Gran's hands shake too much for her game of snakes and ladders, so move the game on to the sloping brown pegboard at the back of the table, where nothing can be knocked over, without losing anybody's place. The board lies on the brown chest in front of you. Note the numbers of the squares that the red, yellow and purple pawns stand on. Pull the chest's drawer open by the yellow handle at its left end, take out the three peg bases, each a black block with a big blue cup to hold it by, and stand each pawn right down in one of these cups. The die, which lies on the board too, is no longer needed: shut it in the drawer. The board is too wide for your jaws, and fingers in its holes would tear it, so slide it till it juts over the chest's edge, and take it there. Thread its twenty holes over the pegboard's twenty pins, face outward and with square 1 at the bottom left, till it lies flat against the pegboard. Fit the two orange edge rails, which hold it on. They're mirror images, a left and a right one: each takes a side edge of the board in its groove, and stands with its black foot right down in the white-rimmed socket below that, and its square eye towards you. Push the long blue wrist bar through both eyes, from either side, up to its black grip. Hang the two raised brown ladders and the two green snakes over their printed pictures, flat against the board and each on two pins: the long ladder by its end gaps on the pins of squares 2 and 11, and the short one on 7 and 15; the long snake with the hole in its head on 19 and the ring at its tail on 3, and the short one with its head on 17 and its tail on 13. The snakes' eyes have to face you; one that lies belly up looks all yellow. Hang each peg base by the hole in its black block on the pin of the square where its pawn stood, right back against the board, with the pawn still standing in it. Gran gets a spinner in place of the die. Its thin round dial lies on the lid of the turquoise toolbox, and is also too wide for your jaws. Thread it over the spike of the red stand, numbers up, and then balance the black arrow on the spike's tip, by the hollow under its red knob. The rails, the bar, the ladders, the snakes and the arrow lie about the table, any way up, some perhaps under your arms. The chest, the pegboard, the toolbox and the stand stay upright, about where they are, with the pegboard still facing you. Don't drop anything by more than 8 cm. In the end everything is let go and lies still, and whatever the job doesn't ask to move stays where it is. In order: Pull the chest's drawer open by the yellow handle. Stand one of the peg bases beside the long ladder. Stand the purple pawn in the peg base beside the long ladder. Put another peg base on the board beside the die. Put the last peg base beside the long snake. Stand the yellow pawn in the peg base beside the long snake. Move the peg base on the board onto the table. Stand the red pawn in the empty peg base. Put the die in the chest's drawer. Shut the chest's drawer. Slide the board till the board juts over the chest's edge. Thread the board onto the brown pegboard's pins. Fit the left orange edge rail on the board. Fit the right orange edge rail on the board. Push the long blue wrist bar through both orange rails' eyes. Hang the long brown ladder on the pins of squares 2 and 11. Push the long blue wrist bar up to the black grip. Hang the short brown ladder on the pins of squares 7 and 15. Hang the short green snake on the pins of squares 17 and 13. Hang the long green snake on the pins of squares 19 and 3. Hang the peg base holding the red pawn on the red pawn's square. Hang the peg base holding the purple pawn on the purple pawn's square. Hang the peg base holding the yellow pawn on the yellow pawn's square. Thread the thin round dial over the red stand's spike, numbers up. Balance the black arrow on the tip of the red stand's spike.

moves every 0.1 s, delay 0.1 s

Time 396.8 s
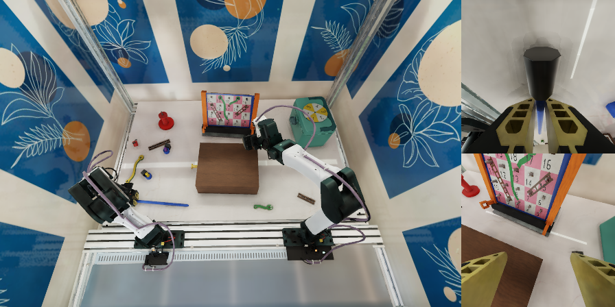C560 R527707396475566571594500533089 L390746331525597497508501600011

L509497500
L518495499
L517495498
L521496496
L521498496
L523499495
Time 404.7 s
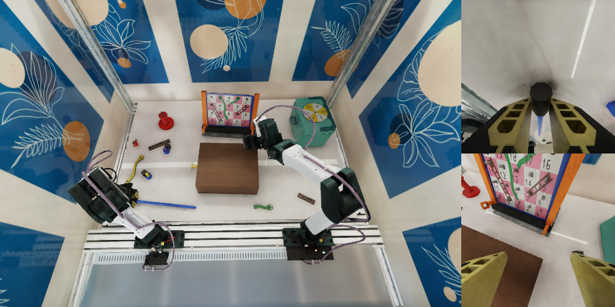C560 R527707396475566571595501533089 L389745331525597498510500600022

L510445507511500498490
L514442507511500496490
L519442508512501494490
L521442510512501493490
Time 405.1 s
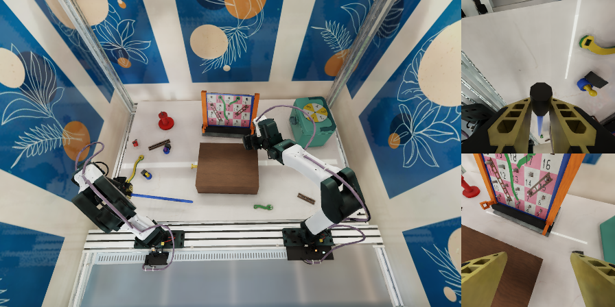C560 R527707396475566571595501533089 L388733334521597507510491599022

L522443517514501492490
L522444523515501492490
L522447532517501493490
L523450539517501493490
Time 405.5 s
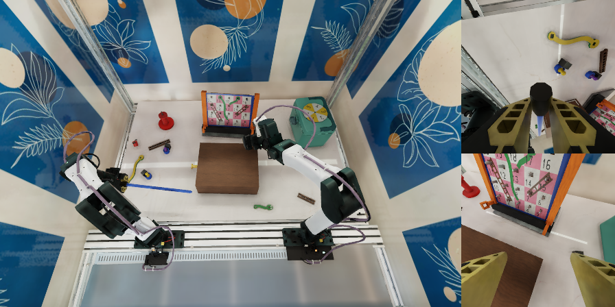C560 R527707396475566571595501533089 L389715341524595521511476596022

L524453546519500493490
L522455551519499492490
L519463550518498492490
L515470551518498493490
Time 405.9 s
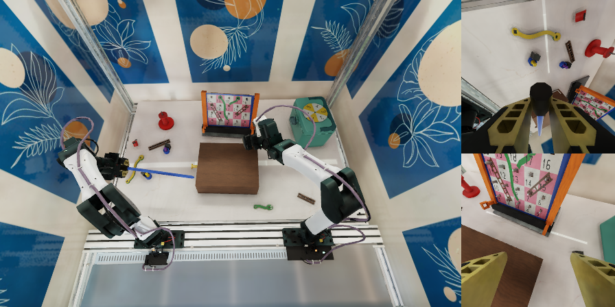C560 R527707396475566571595501533089 L393703355526590536513460591022

L512477547516498493490
L509479551518498494490
L507478555519498496490
L507478555520499496490
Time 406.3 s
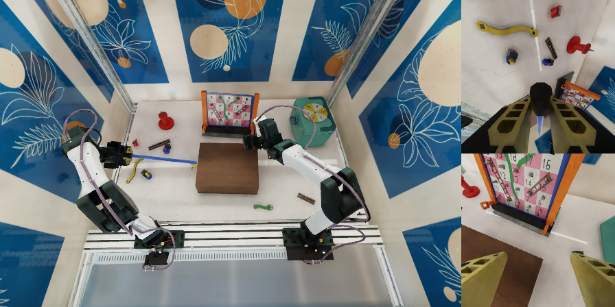C560 R527707396475566571595501533089 L395699367530584545510450586022

L505478558521499497490
L504479559522499497490
L504479557521500497490
L504481558521500497490
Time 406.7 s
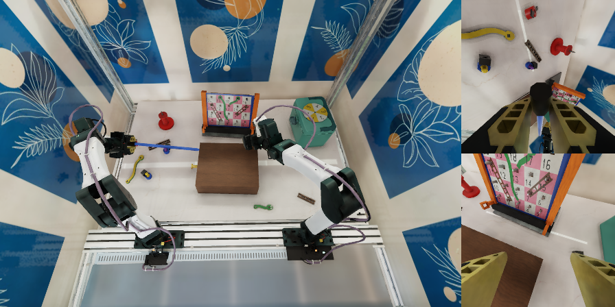C560 R527707396475566571595501533089 L396697381531577556509439579022

L503483560522500497490
L503483555521501498490
L502486555520501498490
L501490555519501498490
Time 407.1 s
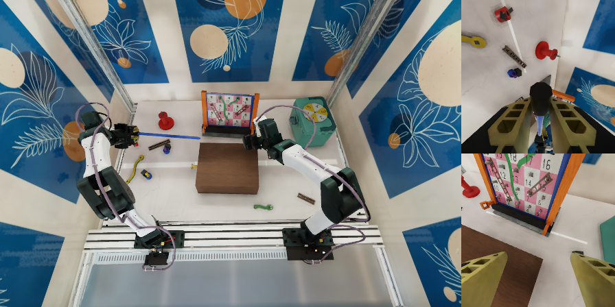C560 R527707396475566571595501533089 L396698393532570564507431572021

L501489549518502498490
L500490549518502499490
L500490551519502499490
L501487546518502500490
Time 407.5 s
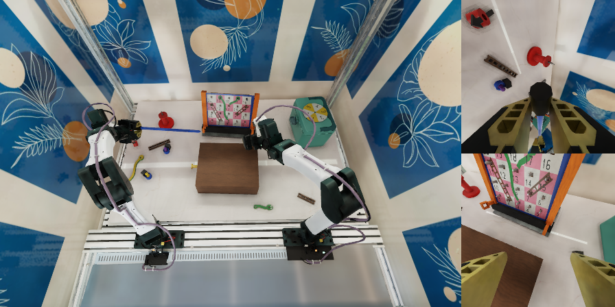C560 R527707396475566571595501533089 L394704406532564570505425566021

L501492545517503499490
L499494544516503499490
L496498542516503500490
L495502537514503500490
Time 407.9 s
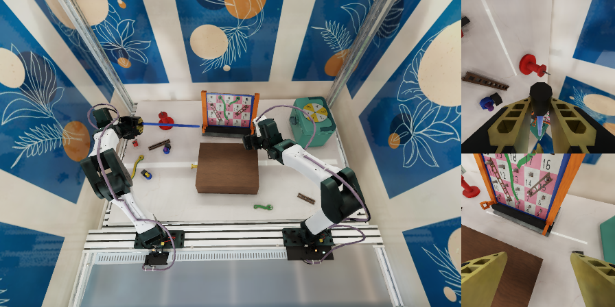C560 R527707396475566571595501533089 L392710417532559574504421561021

L495502531512503500490
L495499528512503500490
L497492523512503500490
L500491520511503500490
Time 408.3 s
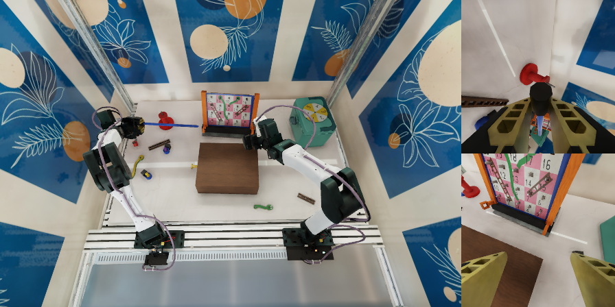C560 R527707396475566571595501533089 L389719423533557575504420560021

L501490518510503500490
L500490518510503500490
L501490516510503500490
L501490514509503500490
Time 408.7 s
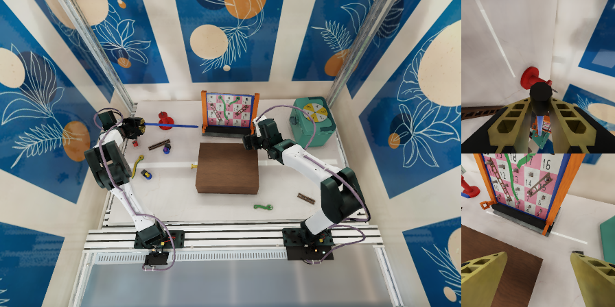C560 R527707396475566571595501533089 L388722425533556576504419559021

L501489513509503500490
L501490513509503500490
L501490513509503500490
L501490512509503500490
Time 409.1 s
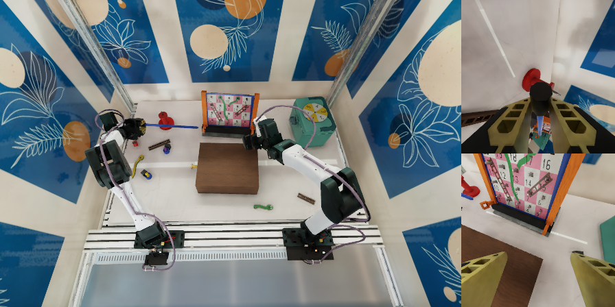C560 R527707396475566571595501533089 L388724426533556576504419558021

L501487512509503500490
L501484511509502501490
L501483511509502501490
L501483510509502500490
